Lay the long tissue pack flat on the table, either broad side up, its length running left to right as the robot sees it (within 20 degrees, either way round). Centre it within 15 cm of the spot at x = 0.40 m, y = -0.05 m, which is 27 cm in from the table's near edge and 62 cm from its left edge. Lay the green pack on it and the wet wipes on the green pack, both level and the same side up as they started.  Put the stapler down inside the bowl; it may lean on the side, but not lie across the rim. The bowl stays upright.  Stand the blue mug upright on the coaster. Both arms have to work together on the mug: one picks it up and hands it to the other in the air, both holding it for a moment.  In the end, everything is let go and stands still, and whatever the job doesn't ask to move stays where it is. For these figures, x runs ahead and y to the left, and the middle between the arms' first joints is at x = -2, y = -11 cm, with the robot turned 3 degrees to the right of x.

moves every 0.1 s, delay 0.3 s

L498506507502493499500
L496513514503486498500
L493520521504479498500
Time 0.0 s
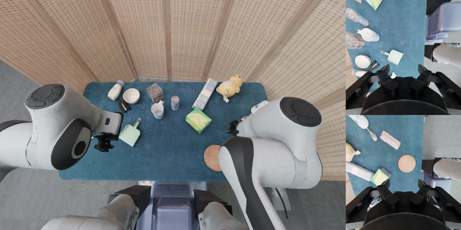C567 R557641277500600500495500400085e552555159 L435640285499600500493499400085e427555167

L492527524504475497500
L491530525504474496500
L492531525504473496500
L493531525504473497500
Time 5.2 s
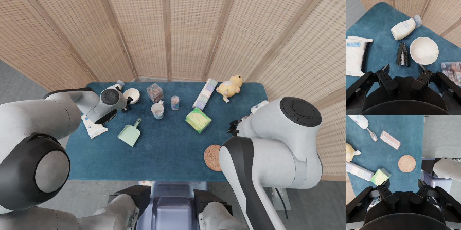C567 R557641277500600500495500400085e552555159 L414695349477592533581499558085e422562248

L498501501
L498501501
L499501500
L499501500
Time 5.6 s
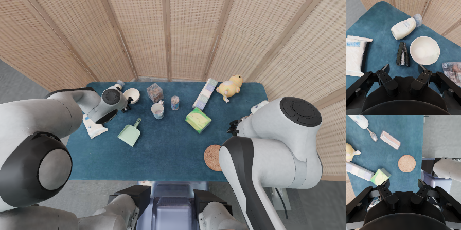C567 R557641277500600500495500400085e552555159 L414696349477592533581500558085e422562248

hold
hold
L499501500
hold
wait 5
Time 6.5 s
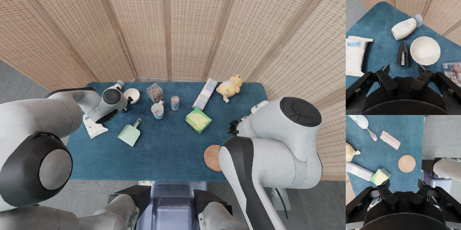C567 R557641277500600500495500400085e552555159 L414696349476591533581500559085e423562249

L496504498505501503500
L492508496510503507500
L495513497509503505500
L501517500506502501500
L504518504503502498500
L504518507501501496500
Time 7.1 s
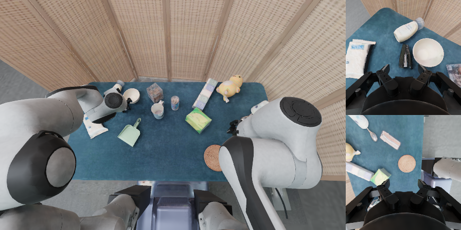C567 R557641277500600500495500400085e552555159 L410697348469587538582503558085e424563250

L502521508501501496500
L501524508501501496500
L502520506501502496500
L504520506500502496500
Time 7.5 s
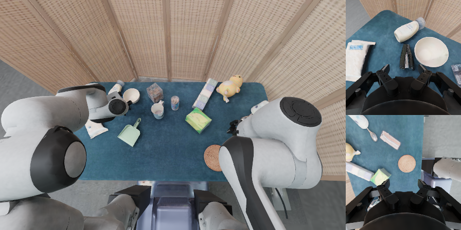C567 R557641277500600500495500400085e552555159 L409702349468586540582503558085e426566254

L505518505500501496500
L505516505500501496500
L505514504500501496500
L505510503500502495500
